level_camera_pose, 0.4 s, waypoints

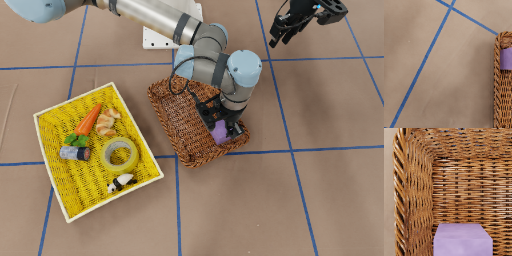R 125 735 349, 0 100 0, -46 0 89, 57. L 281 564 559, -21 97 -11, -84 -24 -49, 56. Camera 803, 2 90 43, 100 -3 0
R531684337500600500454500589057 L570641390479597489416476451056

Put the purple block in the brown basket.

R531684337500600500454500589072 L570641390479597489416476451055
